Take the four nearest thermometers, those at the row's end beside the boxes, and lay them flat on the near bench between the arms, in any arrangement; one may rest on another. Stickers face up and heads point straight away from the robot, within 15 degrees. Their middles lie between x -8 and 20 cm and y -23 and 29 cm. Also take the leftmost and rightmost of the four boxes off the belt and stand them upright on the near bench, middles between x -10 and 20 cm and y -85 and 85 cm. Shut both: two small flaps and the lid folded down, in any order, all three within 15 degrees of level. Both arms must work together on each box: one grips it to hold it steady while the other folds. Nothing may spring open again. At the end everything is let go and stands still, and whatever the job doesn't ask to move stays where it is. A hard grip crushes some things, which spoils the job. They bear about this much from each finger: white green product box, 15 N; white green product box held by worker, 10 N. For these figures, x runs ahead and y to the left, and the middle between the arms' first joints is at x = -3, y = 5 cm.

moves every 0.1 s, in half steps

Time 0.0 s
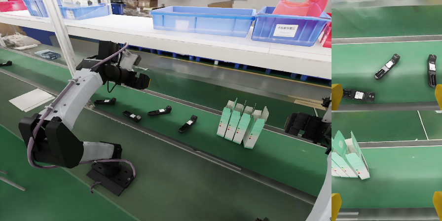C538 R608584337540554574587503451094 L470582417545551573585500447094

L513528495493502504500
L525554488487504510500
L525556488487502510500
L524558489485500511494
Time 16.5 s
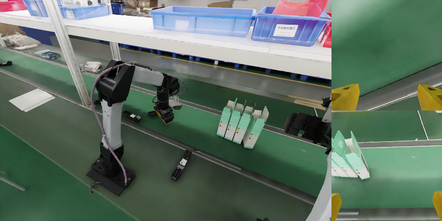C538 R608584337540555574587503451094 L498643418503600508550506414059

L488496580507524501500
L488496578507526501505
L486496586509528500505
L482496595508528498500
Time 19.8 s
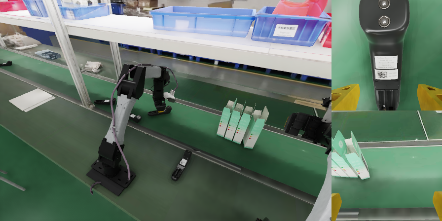C538 R608584337540555574587503451094 L490652453500600499523499403058

L501524506
L500522504
L498524501
L497530495
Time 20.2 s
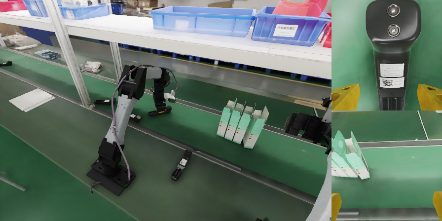C538 R608584337540555574587503451094 L491653454500600500523500403058

L495532491
L493538488495500503500
L491538484493500504500
L490534483493500504500
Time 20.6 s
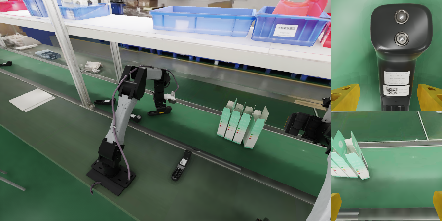C538 R608584337540555574587503451094 L491656455501600501523501403058

L490530483493500504500
L491526484495500503485
L491524484495500503485
L492524482493500504493
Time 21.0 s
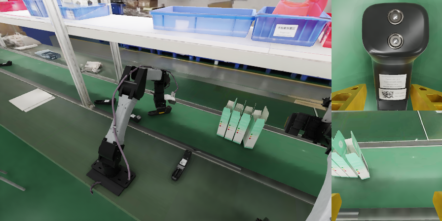C538 R608584337540555574587503451094 L492656455501600500523500403044

L490520487496498505500
L490520487496498505500
L491518489
L493510492497500504480
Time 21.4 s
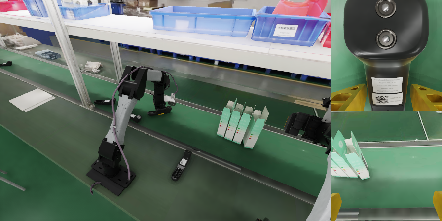C538 R608584337540555574587503451094 L491658453500600499523498403039

L496504497499500503480
L497502499501500502490
L497502499501500502490
L497502499501500502490
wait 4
L500466491
L502432483500498500490
L507430459502488499490
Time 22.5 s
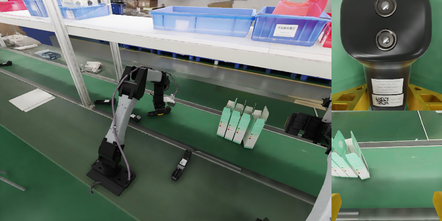C538 R608584337540555574587503451094 L489658450498600495524496403035

L516428443505478497490
L526430435511474496490
L533438429512472493490
L531448425512470493490
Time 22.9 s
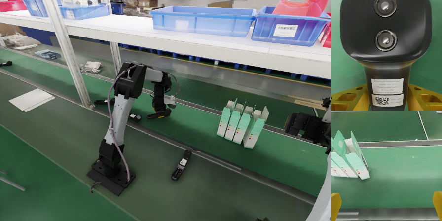C538 R608584337540555574587503451094 L490654440496600494532495405035

L527456421510466494490
L529458420510466494490
L529458422509464492490
L528460423509464492490
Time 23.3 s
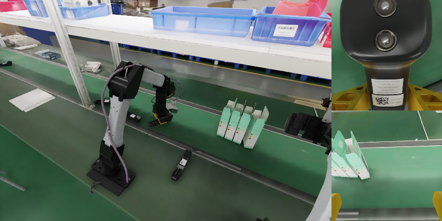C538 R608584337540555574587503451094 L492653423496600494547497412035

L528462423509464492490
L529464422509464492490
L531464421509464492490
L529466422509464491490
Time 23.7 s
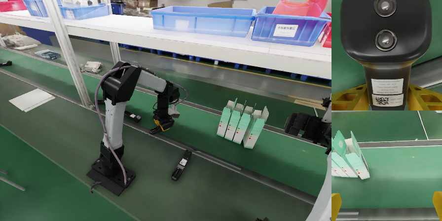C538 R608584337540555574587503451094 L495652409495600495559499419035

L529468420509464491490
L527470421509462491490
L528470418507462492490
L528470418507462492490
